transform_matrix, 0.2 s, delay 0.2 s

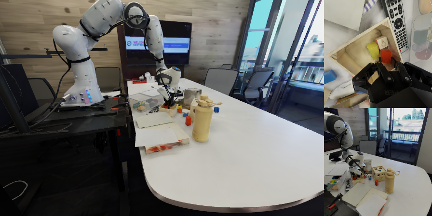R 553 105 39, -7 31 -95, -33 89 31, 37. Camera 199 -831 448, 28 88 -39, 95 -31 0
matrix: -0.942 -0.330 -0.066 0.553 -0.334 0.891 0.308 0.105 -0.043 0.312 -0.949 0.039; gripper: 0.037

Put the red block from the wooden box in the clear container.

matrix: -0.938 -0.342 -0.060 0.550 -0.344 0.892 0.295 0.105 -0.047 0.297 -0.954 0.034
